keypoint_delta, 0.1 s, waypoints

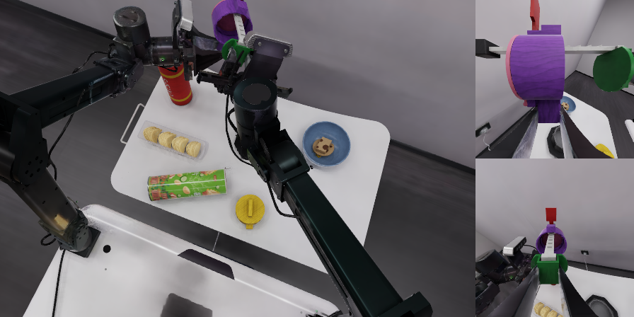R 4 525 365, -15 24 96, 91 42 4, 29. L -35 605 437, 99 9 12, 14 -26 -96, 31. Camera 912, 0 95 30, 100 0 0

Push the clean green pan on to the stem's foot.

R491510537526512501473487498 L502498494496504518507488460
